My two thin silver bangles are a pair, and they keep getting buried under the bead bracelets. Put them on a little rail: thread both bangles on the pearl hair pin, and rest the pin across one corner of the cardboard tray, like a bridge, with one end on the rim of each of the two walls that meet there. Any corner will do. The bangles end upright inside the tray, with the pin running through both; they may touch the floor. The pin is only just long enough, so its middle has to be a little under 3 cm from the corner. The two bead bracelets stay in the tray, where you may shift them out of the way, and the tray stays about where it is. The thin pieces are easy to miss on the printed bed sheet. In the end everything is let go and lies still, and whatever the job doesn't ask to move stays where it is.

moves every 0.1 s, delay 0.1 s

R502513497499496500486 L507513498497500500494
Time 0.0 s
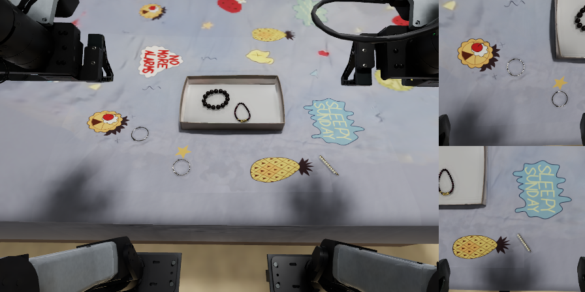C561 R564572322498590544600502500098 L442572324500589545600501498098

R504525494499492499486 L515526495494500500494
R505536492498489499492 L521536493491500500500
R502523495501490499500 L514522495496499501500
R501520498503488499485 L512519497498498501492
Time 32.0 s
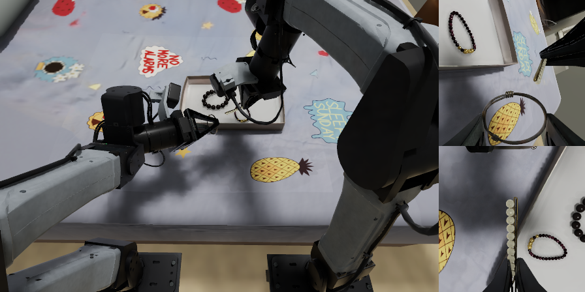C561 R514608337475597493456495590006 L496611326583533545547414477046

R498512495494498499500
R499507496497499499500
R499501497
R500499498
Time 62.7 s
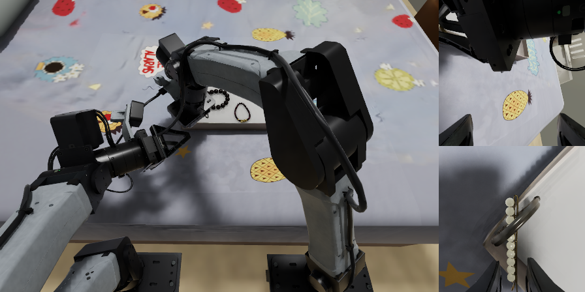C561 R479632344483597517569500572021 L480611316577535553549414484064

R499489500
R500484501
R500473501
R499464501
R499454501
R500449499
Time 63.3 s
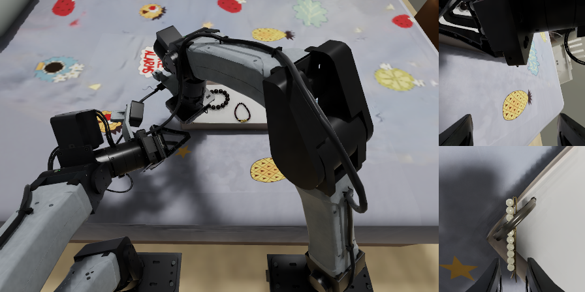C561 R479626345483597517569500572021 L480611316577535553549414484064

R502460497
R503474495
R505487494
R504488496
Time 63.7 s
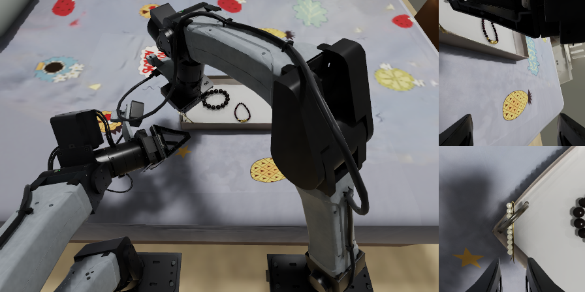C561 R479619345483597517569500572021 L480611316577535553549414484064

R502487499
R500487500
R499487500503500502500
R499488501503500502500
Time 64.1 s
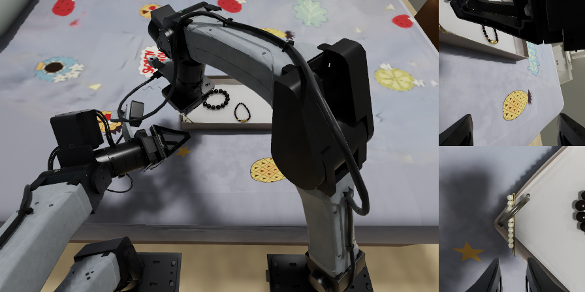C561 R479619344484597516569500572021 L480611316577535553549414484064

R499490501
R500496501
hold
R500502501
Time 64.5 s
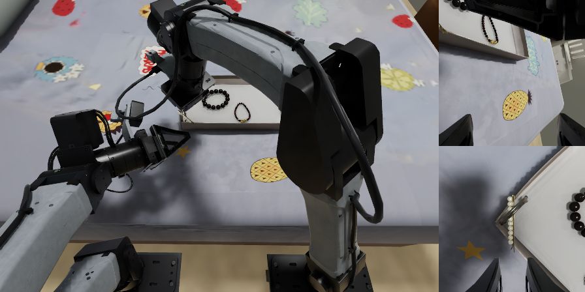C561 R479615344482597518569500572021 L480611316577535553549414484064

R500503501
R500502501
R500502501
R500502501
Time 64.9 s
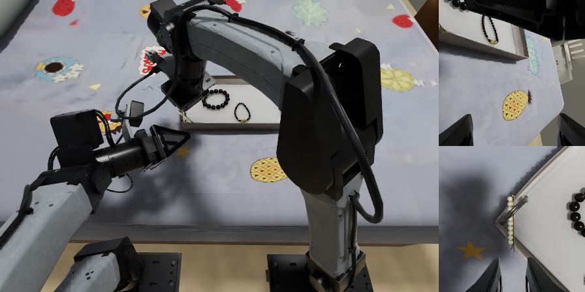C561 R479615344482597518569500572021 L480611316577535553549414484064

R500502501
R500502501
R499502501
R500502501
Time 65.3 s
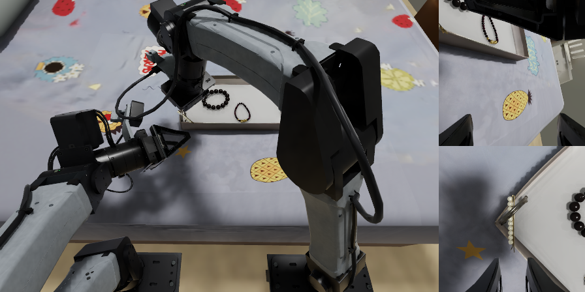C561 R479615344482597518569500572021 L480611316577535553549414484064

R500502501
R500502501
R499502501
R499502501
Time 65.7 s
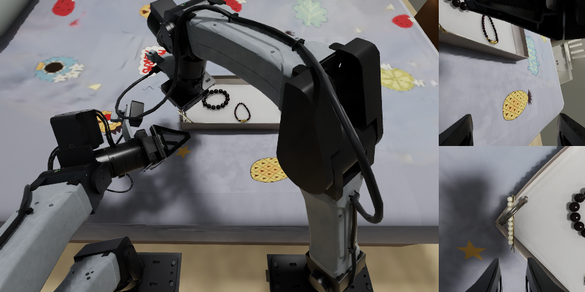C561 R479615344482597518569500572021 L480611316577535553549414484064

R500502500
R500502500
hold
hold
hold
R500502500
R500502500
done
